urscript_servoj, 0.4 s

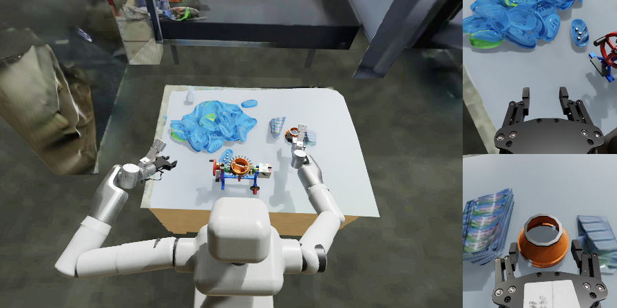R joints 48 34 -56 -57 69 11 -25, 710 -335 84, 90 -13 -42, -15 -99 -1, 69. L joints -123 99 124 -117 -76 40 -15, 437 317 236, 66 -38 -64, -50 -87 0, 40. Camera -122 19 1243, 51 1 -86, 3 -100 1
servoj([0.8415, 0.5942, -0.9814, -1.0005, 1.2001, 0.1847, -0.4328]) # right
rq_move(2) # right
servoj([-2.1494, 1.7277, 2.1677, -2.0491, -1.3273, 0.7046, -0.2672]) # left
rq_move(108) # left

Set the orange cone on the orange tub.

servoj([0.9011, 0.4715, -0.9867, -0.8157, 1.1782, 0.1537, -0.4485]) # right
rq_move(0) # right
rq_move(109) # left
